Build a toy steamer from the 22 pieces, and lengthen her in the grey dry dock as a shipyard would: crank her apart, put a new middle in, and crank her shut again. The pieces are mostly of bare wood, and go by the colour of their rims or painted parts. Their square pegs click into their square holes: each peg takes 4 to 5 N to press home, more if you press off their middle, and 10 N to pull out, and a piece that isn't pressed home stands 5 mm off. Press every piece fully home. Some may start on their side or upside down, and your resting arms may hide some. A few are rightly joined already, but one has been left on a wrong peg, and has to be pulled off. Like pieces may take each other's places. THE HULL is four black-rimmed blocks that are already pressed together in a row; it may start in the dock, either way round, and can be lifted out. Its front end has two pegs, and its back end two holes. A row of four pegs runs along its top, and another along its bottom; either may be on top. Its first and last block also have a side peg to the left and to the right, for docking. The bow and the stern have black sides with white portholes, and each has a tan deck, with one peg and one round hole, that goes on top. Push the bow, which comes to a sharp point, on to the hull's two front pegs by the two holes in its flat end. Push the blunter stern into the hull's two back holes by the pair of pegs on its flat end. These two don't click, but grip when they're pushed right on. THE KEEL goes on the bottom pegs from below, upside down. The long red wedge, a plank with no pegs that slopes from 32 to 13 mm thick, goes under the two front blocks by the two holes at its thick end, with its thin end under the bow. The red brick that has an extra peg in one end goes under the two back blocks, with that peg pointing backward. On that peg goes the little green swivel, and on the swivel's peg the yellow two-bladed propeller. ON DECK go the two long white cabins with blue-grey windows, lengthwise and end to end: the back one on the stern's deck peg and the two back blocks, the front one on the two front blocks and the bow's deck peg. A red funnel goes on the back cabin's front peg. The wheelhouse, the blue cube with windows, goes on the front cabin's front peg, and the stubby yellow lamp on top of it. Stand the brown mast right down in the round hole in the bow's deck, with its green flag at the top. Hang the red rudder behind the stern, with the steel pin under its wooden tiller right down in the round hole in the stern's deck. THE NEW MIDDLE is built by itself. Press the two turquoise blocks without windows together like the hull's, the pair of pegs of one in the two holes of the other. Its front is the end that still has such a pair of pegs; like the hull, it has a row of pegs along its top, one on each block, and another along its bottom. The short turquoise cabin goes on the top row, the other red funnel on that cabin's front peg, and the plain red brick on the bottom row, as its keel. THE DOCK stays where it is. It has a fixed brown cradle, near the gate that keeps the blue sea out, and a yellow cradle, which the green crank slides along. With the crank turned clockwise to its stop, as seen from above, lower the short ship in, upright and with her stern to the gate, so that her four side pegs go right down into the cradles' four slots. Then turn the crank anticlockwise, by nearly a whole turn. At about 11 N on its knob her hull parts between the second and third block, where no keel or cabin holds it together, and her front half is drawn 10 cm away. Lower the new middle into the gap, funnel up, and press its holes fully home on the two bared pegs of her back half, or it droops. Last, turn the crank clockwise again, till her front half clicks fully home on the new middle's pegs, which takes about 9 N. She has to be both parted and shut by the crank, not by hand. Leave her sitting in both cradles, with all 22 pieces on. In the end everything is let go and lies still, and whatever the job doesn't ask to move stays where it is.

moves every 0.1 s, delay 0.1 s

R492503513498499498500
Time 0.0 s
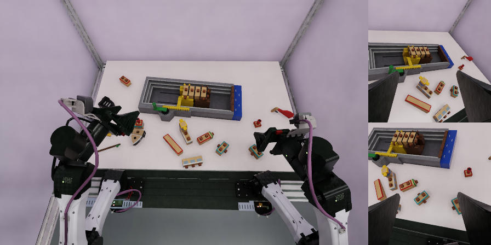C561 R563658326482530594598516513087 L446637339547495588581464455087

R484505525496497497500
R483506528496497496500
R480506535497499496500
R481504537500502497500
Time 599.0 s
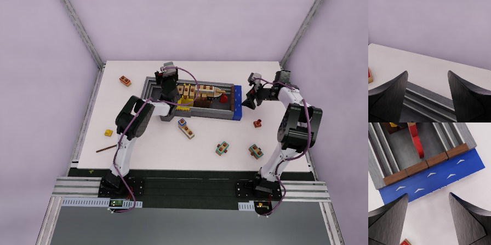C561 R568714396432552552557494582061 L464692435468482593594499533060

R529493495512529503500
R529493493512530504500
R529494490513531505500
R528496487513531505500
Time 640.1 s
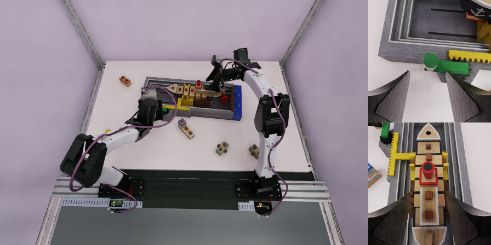C561 R517696409408535515514497599053 L453713387501547588600501498054

L506491520505500498500
L506491520505500498500
L506491520505500498500
L506491520505500498500
L506491520506500498500
L506491520506500498500
L505491520506500498500
L506491520506500498500
L505491520506500498500
L505491520506499498500
L506491520506499498500
L506491520506499498500
L505491520506499498500
L505491520506499498500
L500500500500500500500
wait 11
L500495499
L500491499
L500487498
L500483499
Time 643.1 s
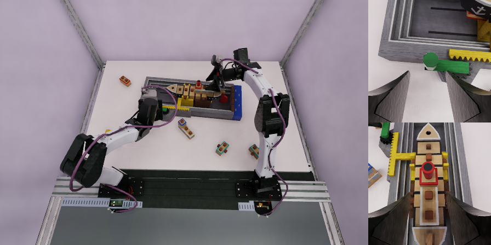C561 R517696408408535515514497599053 L453714387501548588600502497054

L501481501500501499500
L503482504500502499500
L504483506495506499500
L505485507491509499500
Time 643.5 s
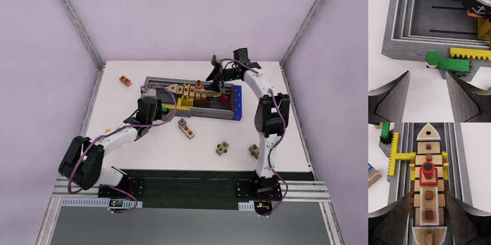C561 R517696408408535515514497599053 L453712387502550587600502497054

L507486508487512500500
L509491507485515501500
L510503504485514502500
L508511501487512502500
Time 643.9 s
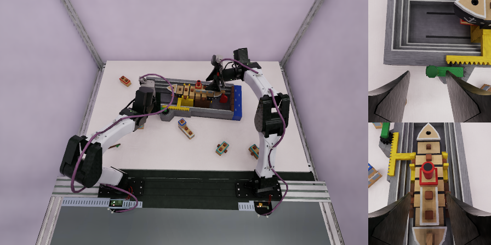C561 R517696408408535515514497599053 L454707391510558581599499488054

L507512499490509502500
L506508501494506502500
L506503505498504501500
L505500507
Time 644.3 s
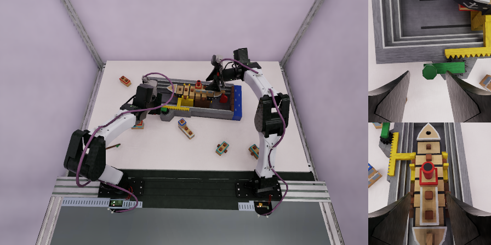C561 R517696408408535515514497599053 L454712390513565575598500483054

L505498508
L505497508
L504495509
L504493509503501499500
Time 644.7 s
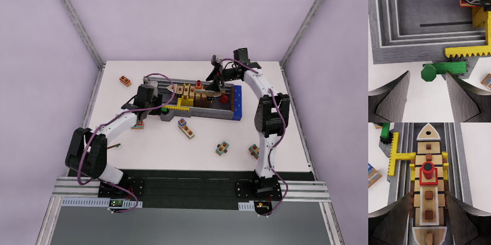C561 R517696408408535515514497599053 L455714390513567573598500482054

L504492509503501499500
L505492508503502499500
L505493508503502499500
L504493508503501499500
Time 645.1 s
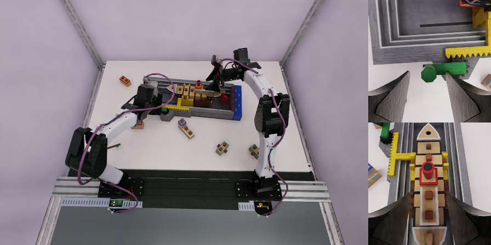C561 R517696408408535515514497599053 L455714390514566574598500482054

L504493508
L504493507
L504494507
L504494507
L504494507
L504494507
L503494507
L503494506
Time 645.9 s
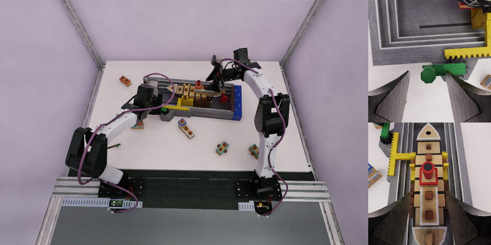C561 R517696408408535515514497599053 L455714391514566574598500482054

L503493506
L503493505
L503494505
L502494504
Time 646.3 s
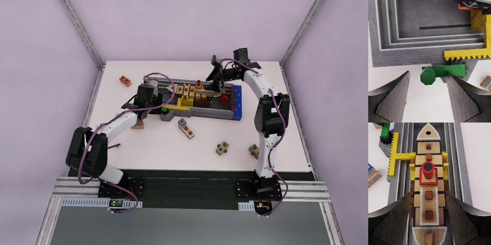C561 R517696408408535515514497599053 L455713391514565574598500482054

L502495504
L502495504
L502495504
L502495504
L502495504
L502495503
L502497502
L501498501
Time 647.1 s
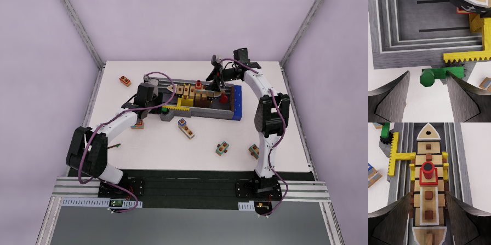C561 R517696408408535515514497599053 L456712392514564575598500481054

hold
hold
L501500500500501501460
L501500500500501501460
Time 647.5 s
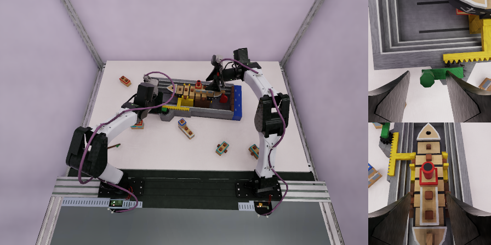C561 R517696408408535515514497599053 L456712392515564575598500481043

L501500500500501500460
L500500499499500500482
L501500499499500500483
L501500499500500500483
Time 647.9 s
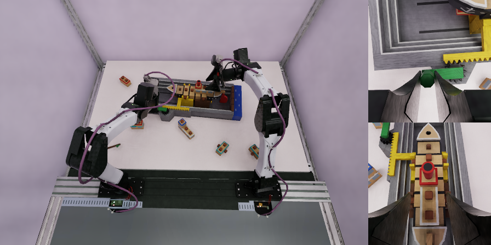C561 R517696408408535515514497599053 L456712392515564575598500481018

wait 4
L497515484491502503490
L494530468483503505490
L492540452476504506490
L490550436469505508490
L490551432468506508490
L491553430467506507490
L494551430468507506490
